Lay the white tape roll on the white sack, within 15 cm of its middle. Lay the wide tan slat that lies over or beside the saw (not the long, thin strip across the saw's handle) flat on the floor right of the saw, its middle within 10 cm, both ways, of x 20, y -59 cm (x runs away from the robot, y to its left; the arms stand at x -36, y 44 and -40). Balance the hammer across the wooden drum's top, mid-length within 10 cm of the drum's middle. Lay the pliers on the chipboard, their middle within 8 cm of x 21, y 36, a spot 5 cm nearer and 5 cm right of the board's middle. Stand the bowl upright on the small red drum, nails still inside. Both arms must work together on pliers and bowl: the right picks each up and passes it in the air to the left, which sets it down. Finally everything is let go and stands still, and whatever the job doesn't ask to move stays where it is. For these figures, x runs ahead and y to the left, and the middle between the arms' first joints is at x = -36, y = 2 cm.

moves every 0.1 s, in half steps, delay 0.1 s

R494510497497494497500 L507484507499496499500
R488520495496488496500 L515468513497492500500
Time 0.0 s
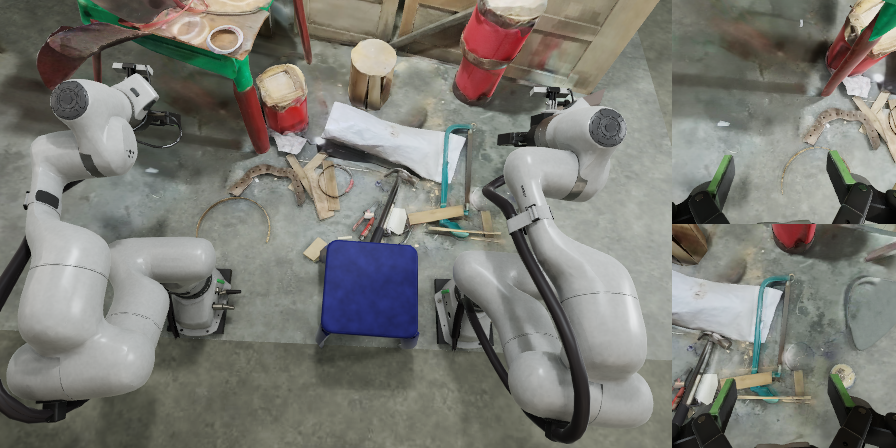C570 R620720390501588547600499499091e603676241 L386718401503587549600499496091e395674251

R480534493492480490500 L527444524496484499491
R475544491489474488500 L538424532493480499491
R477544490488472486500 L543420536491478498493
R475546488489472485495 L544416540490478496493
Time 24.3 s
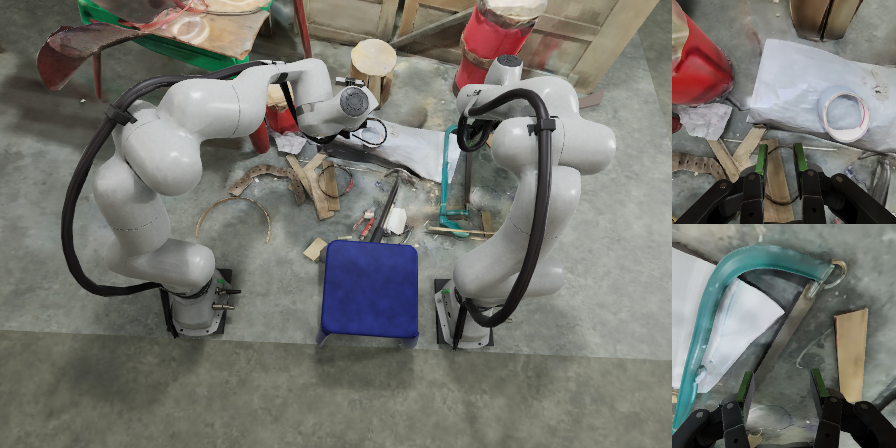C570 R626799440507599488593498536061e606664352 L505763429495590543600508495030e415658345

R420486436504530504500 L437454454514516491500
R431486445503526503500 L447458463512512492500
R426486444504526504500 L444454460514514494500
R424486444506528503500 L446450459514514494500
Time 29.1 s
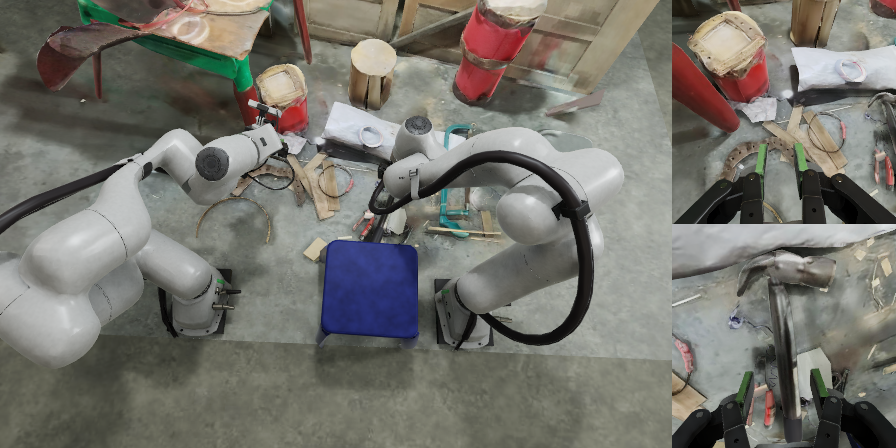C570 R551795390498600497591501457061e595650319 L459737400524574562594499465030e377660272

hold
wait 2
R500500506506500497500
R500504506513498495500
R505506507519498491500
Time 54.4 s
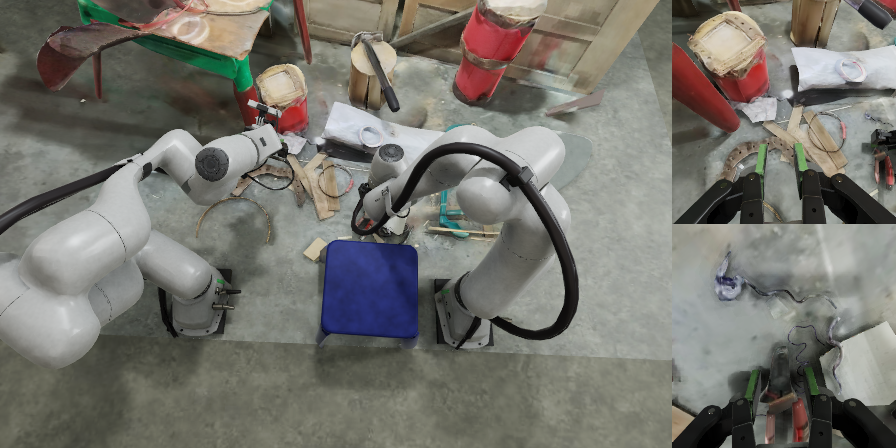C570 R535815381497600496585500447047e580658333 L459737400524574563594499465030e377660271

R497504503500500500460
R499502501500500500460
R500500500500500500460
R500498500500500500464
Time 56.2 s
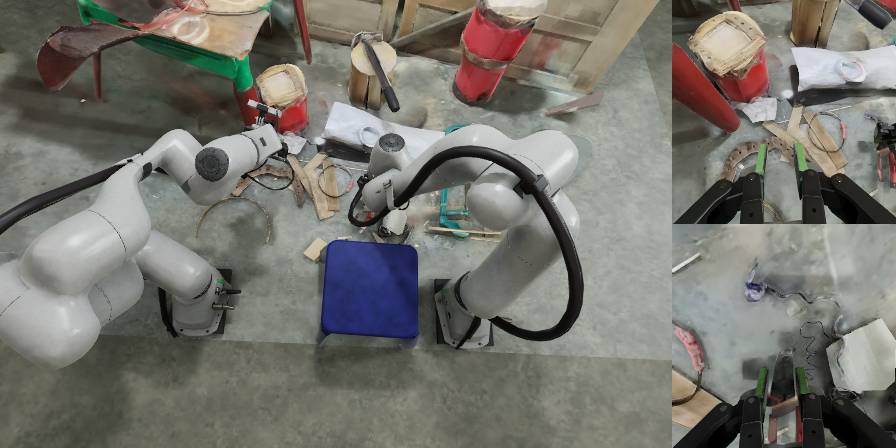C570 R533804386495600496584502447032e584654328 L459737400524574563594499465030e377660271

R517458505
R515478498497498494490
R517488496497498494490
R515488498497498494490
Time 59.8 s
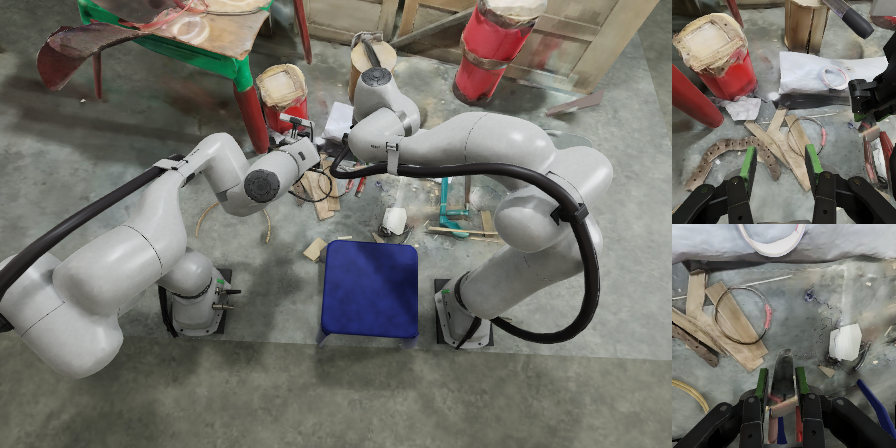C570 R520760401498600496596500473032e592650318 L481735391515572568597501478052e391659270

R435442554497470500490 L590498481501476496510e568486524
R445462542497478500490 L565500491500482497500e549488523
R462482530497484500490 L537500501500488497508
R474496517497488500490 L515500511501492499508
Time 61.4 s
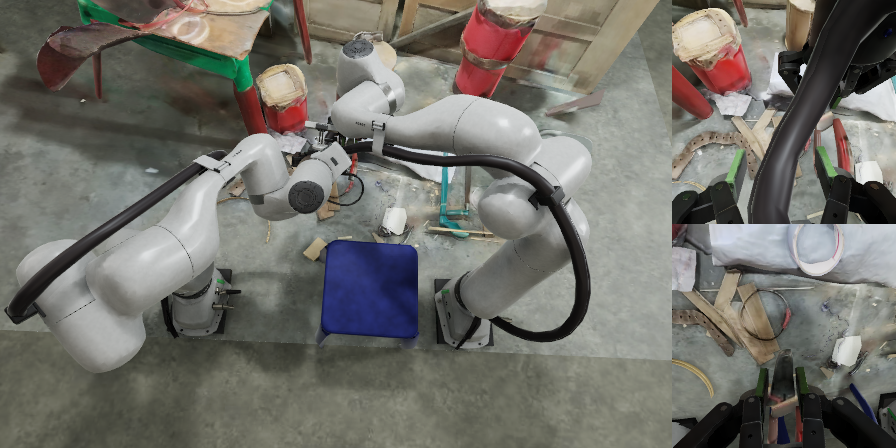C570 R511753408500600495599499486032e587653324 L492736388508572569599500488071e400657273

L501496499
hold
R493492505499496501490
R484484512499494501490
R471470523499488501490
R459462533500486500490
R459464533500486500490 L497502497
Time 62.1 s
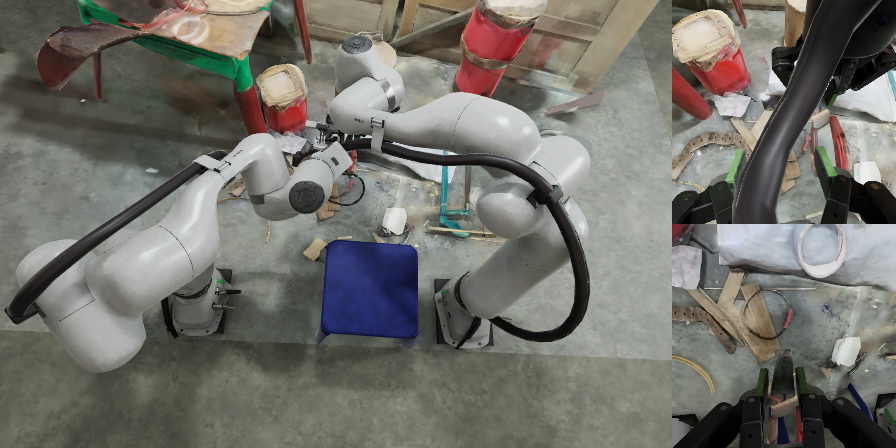C570 R509750409499600494599500489032e586653325 L493735388509571569599500488071e400657273

R463470532500488500490 L494506500
R476482524500492500490 L507504495500498500500
R485490516 L521504489500496500500
R493496510 L533502487500492500500
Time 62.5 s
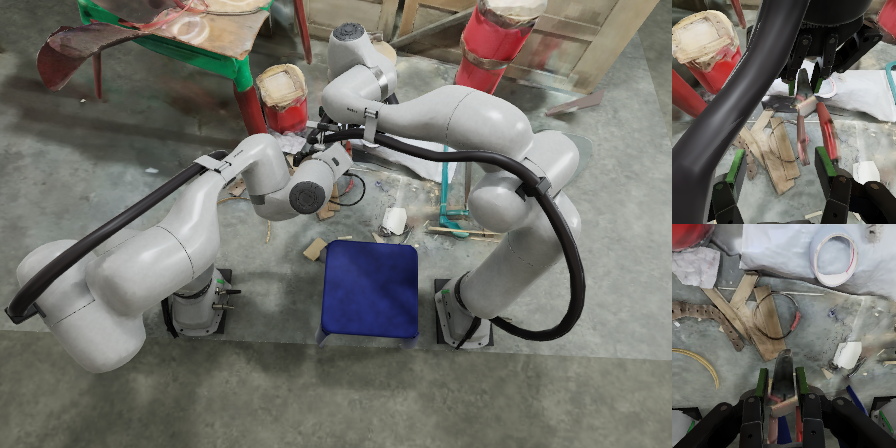C570 R505746413499600494600501494032e583655328 L494735388509571570599500488071e400657272

R496496504 L538500488500490500500
R497496503 L538498494499490499500
R497496503 L533500500499490499500
R499496501 L527502503497492497500
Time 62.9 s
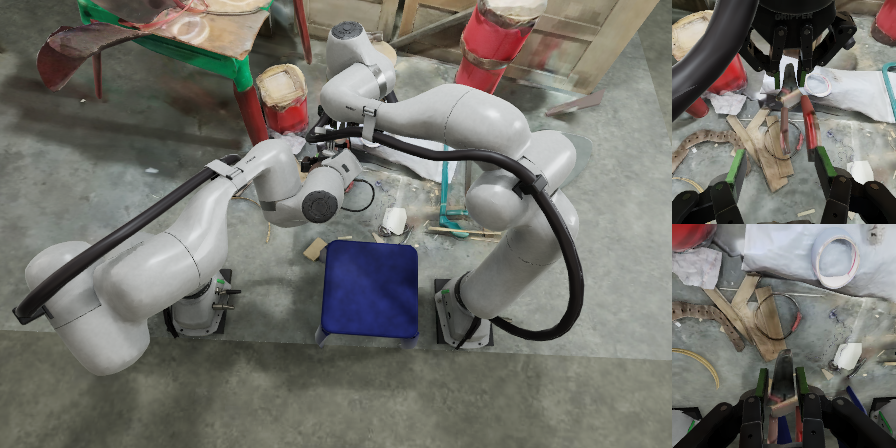C570 R504746413499600494600500495032e583655329 L499734384507570571600500491071e403658272

L519504506497492497500
L517504505499494499500
L517504505499494499500
L520504502499494499500
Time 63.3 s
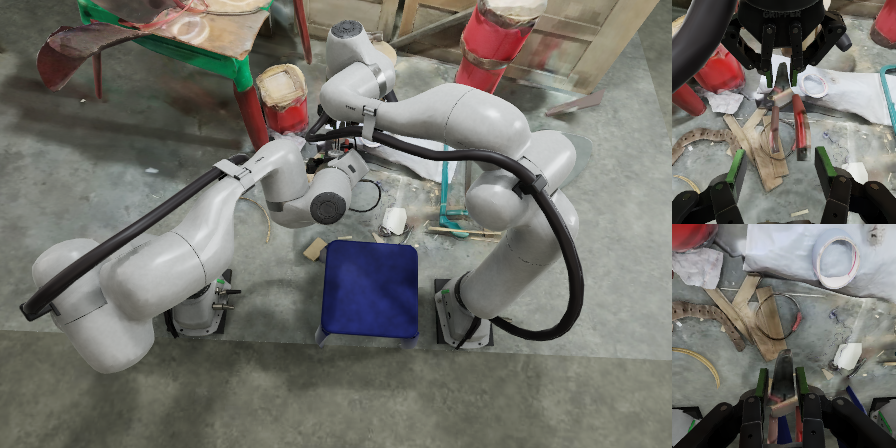C570 R504745413499600494600501495032e583655329 L501734384506570571600500492071e404658273

L520504502499492499500
L514504505497494500500
L509502505497494500500
L505502507
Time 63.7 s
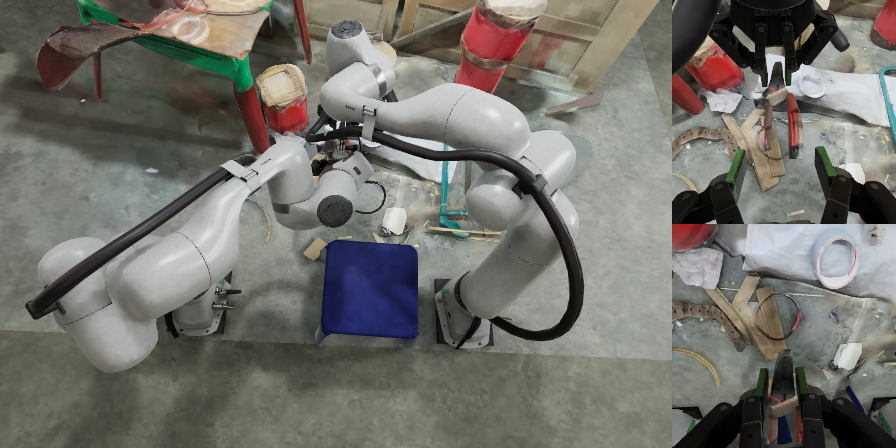C570 R504745413499600494600501495032e583655329 L504734383505570571600500493071e406657273

L503504508
L503504508
L503506508
L502504507
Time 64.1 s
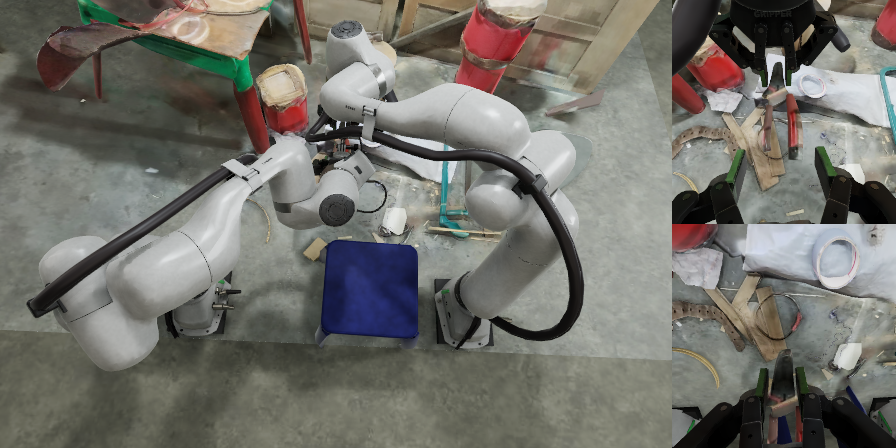C570 R504745414499600494600500495032e583655329 L504734383504570571600500495071e407657274

L502504504
hold
hold
hold
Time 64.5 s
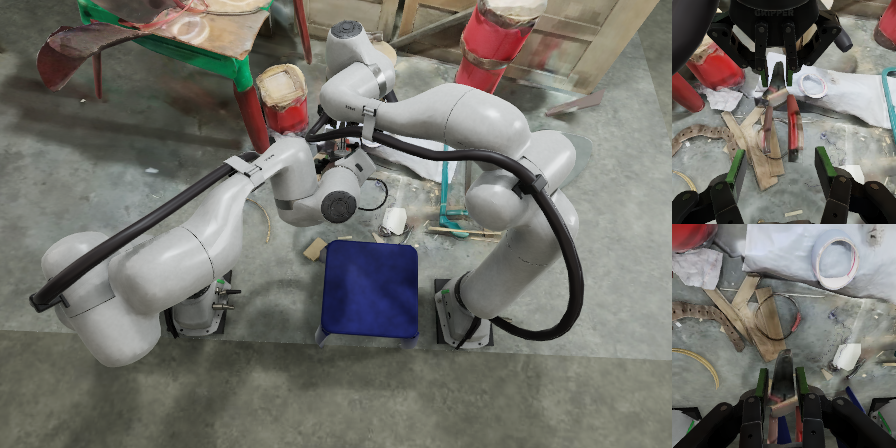C570 R504745414499600494600500495032e583655329 L504734384503571570600499496071e407657275

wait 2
L499508510
L499518518
L500530530
L505536534
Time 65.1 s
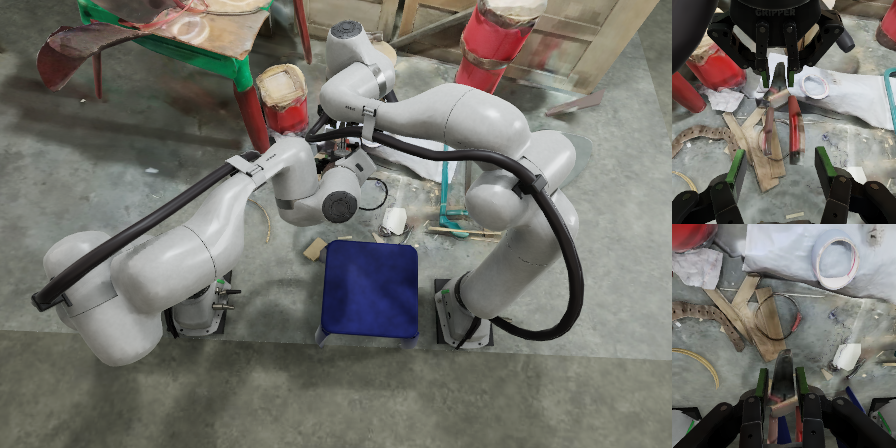C570 R504745414500600494600500495032e583655329 L503736386502570571600501497071e409657276

L510536533
L513528525498504496500
L512524519498506496500
L513518515500506494500
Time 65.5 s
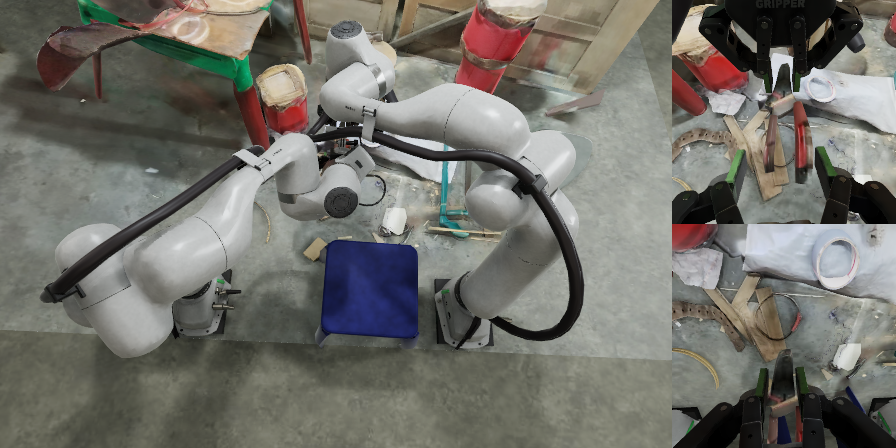C570 R504745413500600494600500495032e583655329 L503740390501571571600502497071e412656279

L513516515500504494500
L511516512500504494500
L511516512
L509516514498504496500
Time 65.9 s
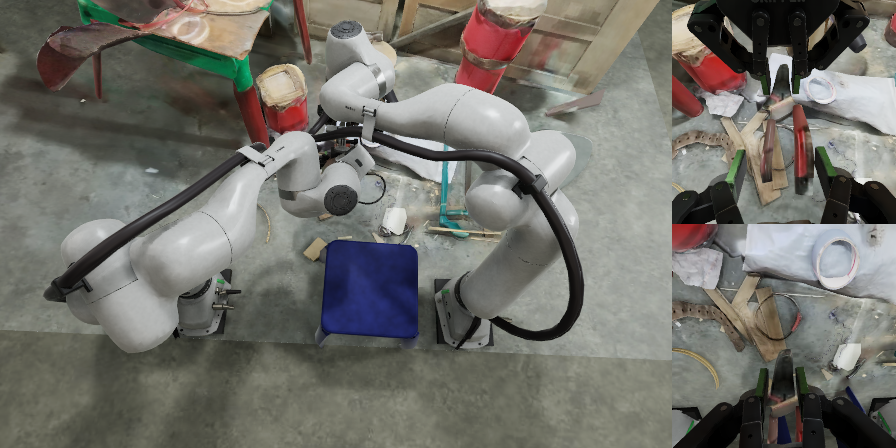C570 R504745413500600494600500495032e583655329 L504742392501570571600501497071e414656281

L509516514
L510512509
L510508507498504496500
L511504502501504496500
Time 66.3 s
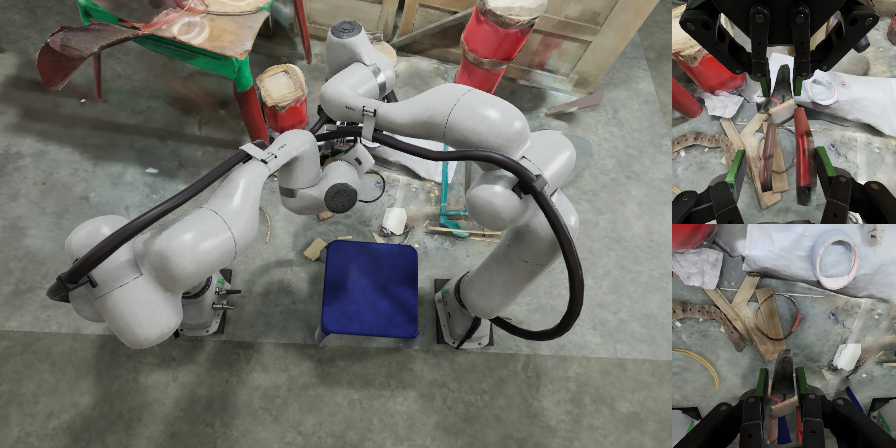C570 R504745413500600494600500495032e583655329 L503744394501571571600501497071e416656282

L510502501501506496500
L507502501
hold
L497504500500500500460
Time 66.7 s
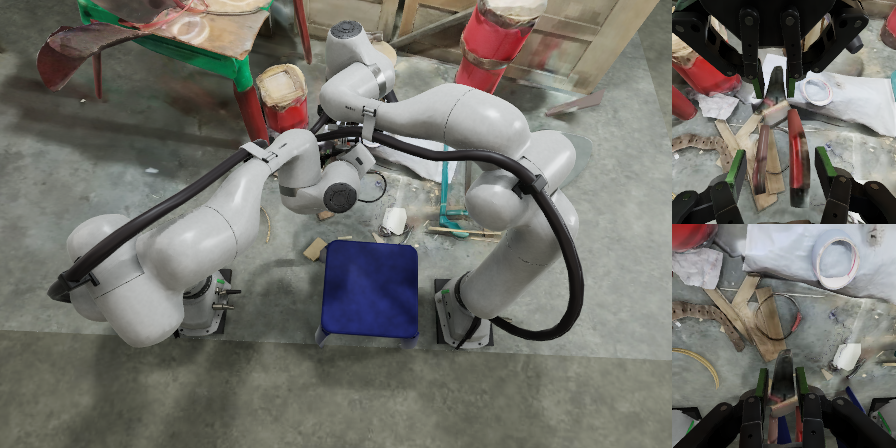C570 R504745413500600494600500495032e583655329 L505744394504570571600499495071e416655282

L496506499500500500460
L496506499500500500460
L496504499500500500460
L496504499500500500460
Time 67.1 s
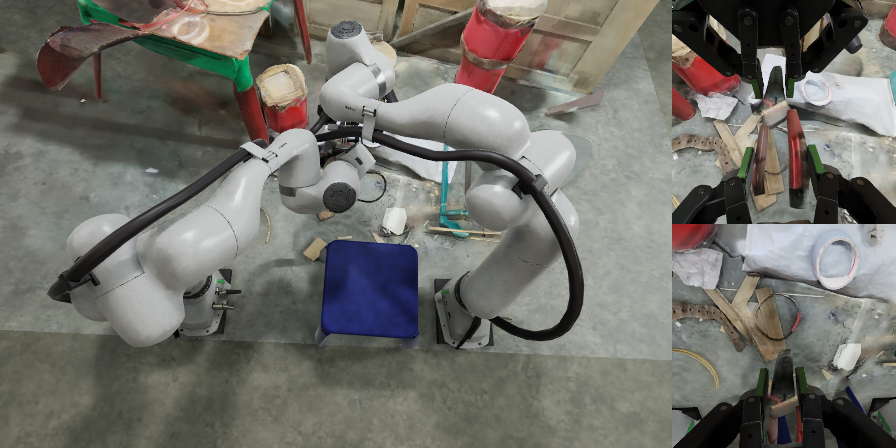C570 R504745413500600494600500495032e583655329 L505744394504570571600499495056e416655283

L496504499500500500460
L496502499500500500460
L496502499
L496502499
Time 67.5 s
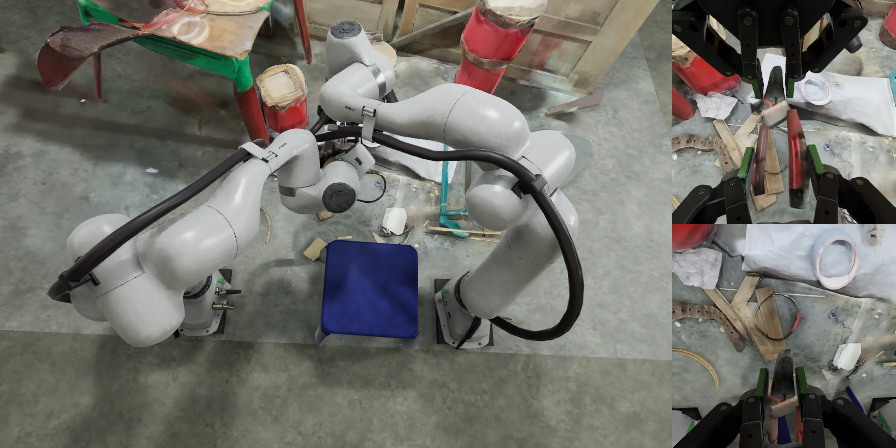C570 R504746413500600494600500495032e582655329 L505744394504570571600499495056e416655282

L496502499
L496500499
hold
hold
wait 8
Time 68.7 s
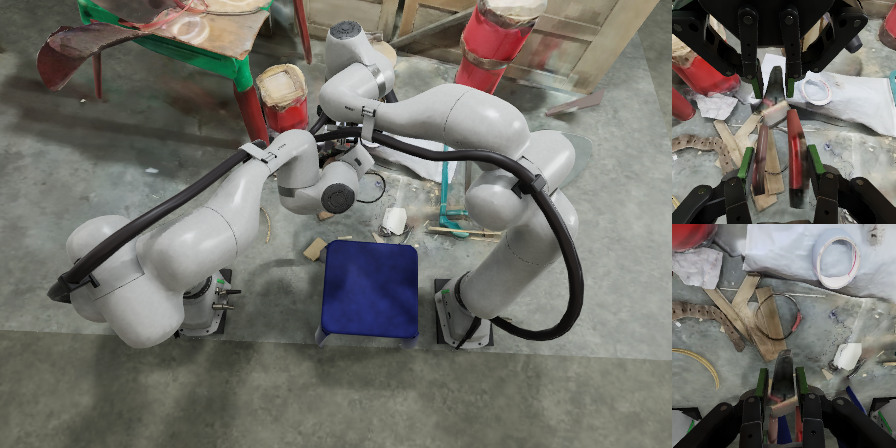C570 R504746413500600494600500495032e582655329 L505744394505570571600499495056e416656282

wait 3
R503498503500500500540
R503498503500500500540
R503500503500500500540
R500504497500498500536 L506494500
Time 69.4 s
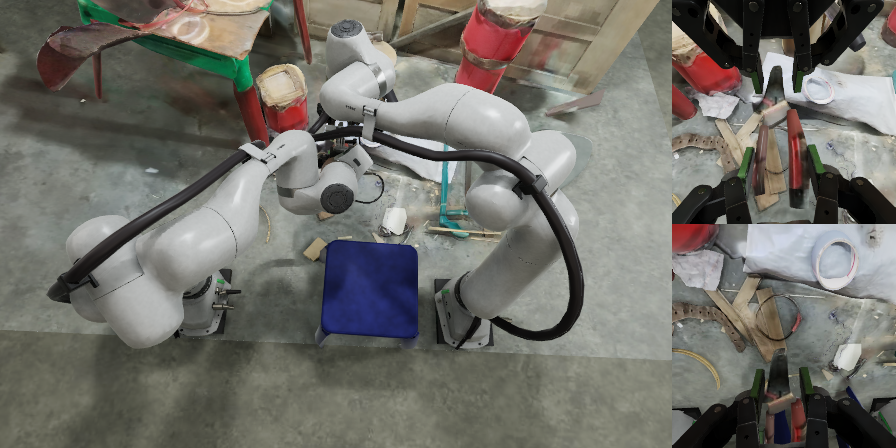C570 R505744414499600495600501494049e583655329 L503746394503571571600500496056e416656282

R497512494499498499528 L516486501
R497516492499498499519 L517484502
R497516492499498499510 L517484502
R497516494 L514486502
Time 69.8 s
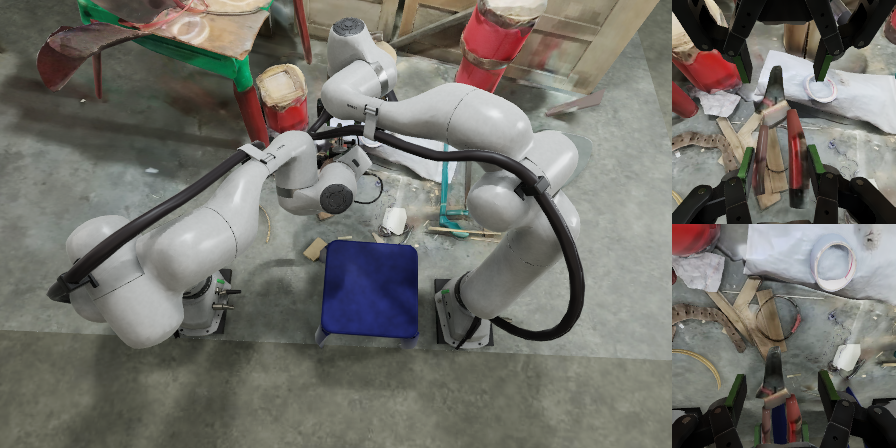C570 R505744414499600495600501495076e583655328 L504745394504571571600499495056e416656282

R496512499 L509492502
R496508502 L501498501
R496504504
R496500504
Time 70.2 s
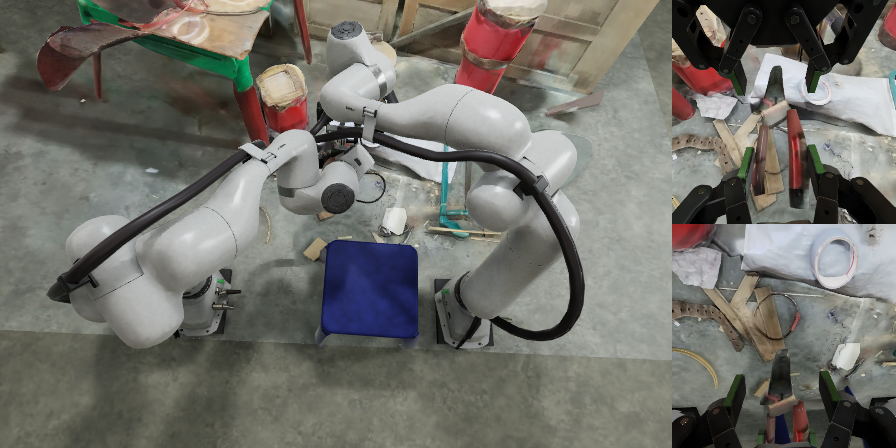C570 R505745413500600494600500495076e583655328 L505744394505570571600499495056e416656282

R496498504
R496498504
R496498504
R498482517
R500466527
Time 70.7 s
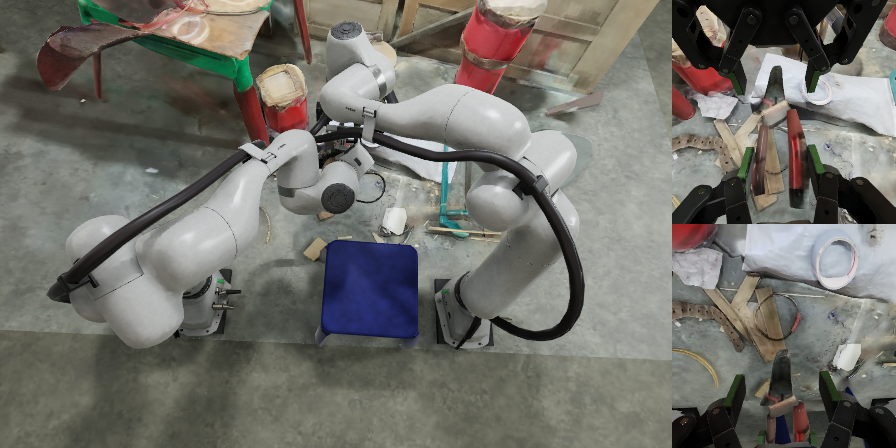C570 R504745413500600495600500496076e583655329 L505744394504570571600499495056e416656282

R519448539499498501500
R542436543497496503500
R551442539496496502500
R569462514493496505494 L493498493
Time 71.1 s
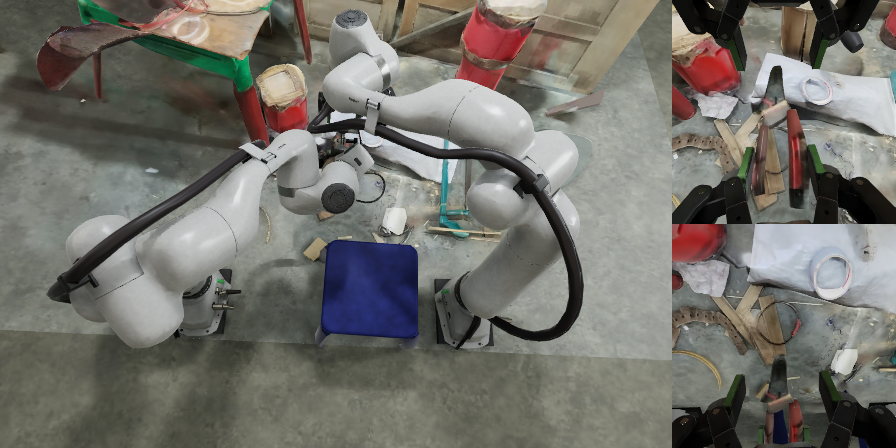C570 R506739419498600497600502497076e584655329 L505744394504570571600499495056e416656282

R582480487492494506494 L484494485
R590492466490492508495 L475492477
R579496458490494508500 L475492477
R583498451492494509500 L457482470501504501490
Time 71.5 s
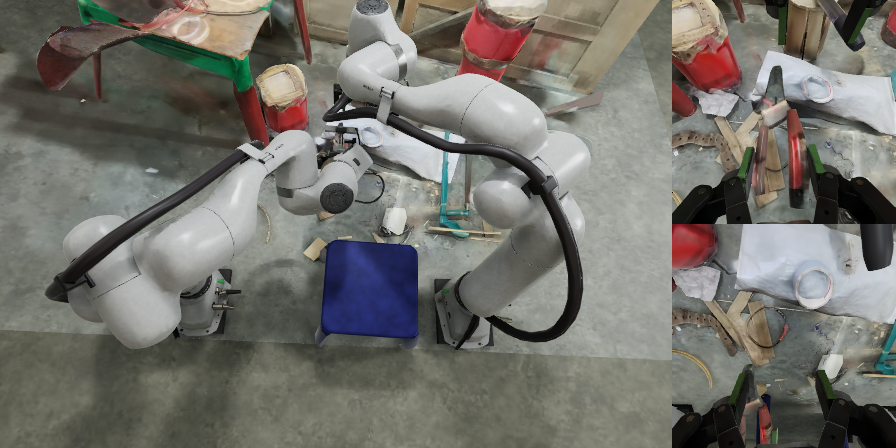C570 R517737422497600496600503500070e587654327 L504744393504571570600498496056e414655281

R585500450495494512500 L443472465503506503490
R594504450495494514500 L430464458503508503490
R577504457496496513500 L439466463506508503490
R580504456498496514493 L434456475507514501490
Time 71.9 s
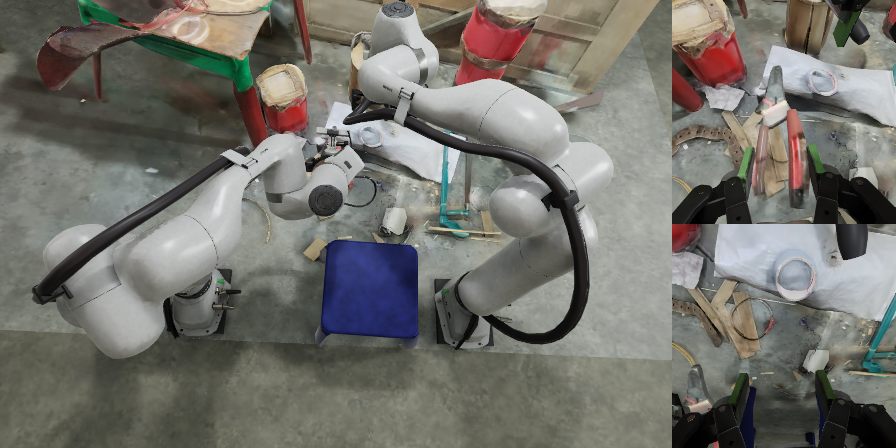C570 R530738418494600493600506505070e594650321 L497742388505573569600499494056e406656277

R581506455498494514493 L427446485507518501490
R590508454497494516495 L419436494506524500490
R574504459498496514500 L435446495504522498490
R574504459498496514500 L439446499504526498490
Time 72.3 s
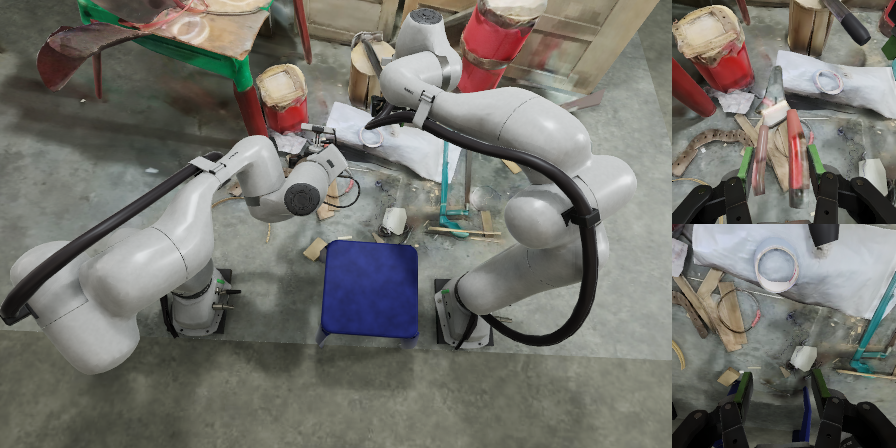C570 R542739414491599491599510508063e600649314 L487734388509572569599500487056e394658271

R576506458499494516500 L442446501503530497490
R584508458498494517500 L439440507503534497490
R569506463499496516500 L451452504504530496490
R572506462499496516493 L451450504504532496490
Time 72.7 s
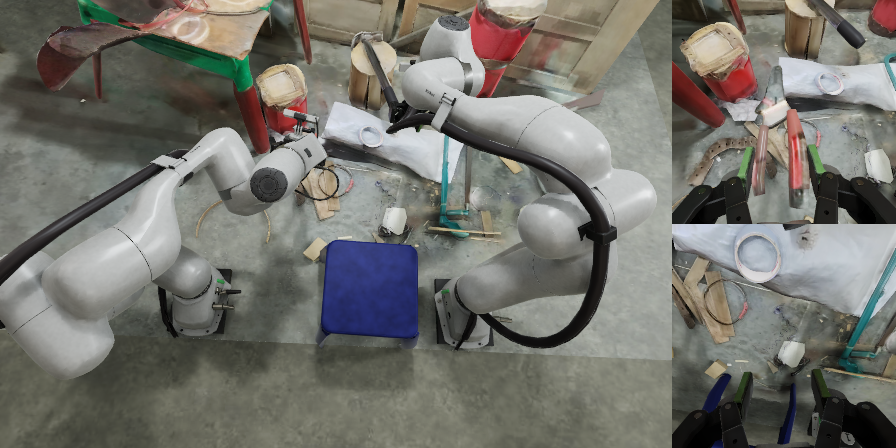C570 R554741411487599490598514512063e604648308 L478725390517572567597501475056e382660270

R573508461499496516493 L449448503504534496490
R580512459498494517494 L445442504503536494490
R565510464499496516500 L457454499503530494490
R566512466499496516500 L456454498503532494490
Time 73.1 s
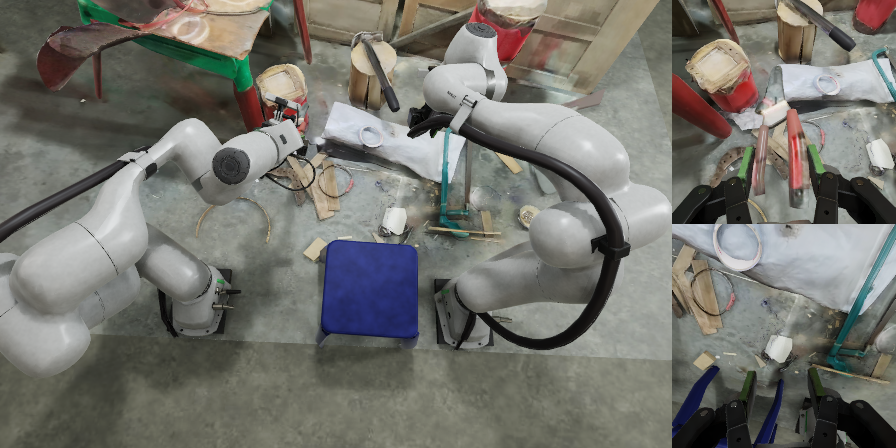C570 R566743408484598488597518515056e609648303 L470717394526572565593500463056e371663270

R568514464499496516500 L455452497503534497490
R576518464498494517500 L448446501501536499490
R561514469499496516500 L457456496500530497490
R564516469499496516493 L457452496500530497490
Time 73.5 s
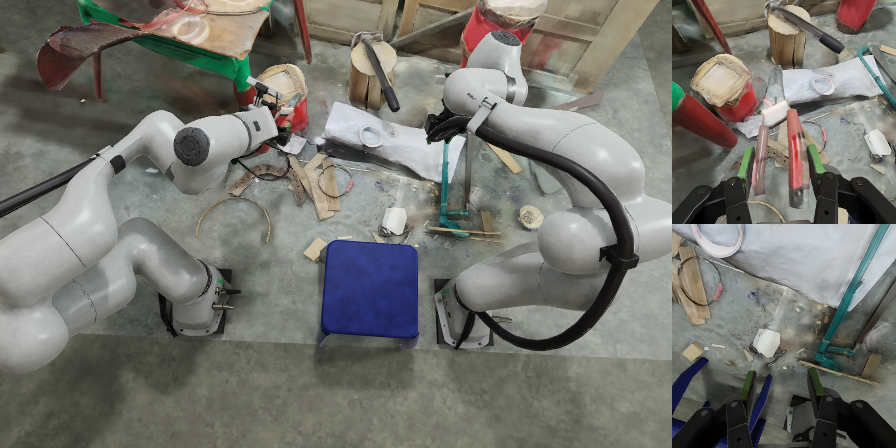C570 R578746405480597487596522518055e612648300 L462710396535571561587500451056e360667271

R565518467499496516493 L457446499500532497490
R573522467499494516494 L452438502500536500490
R559518470498496514500 L463446502499530499490
R562520470498496514500 L465444503499530499490
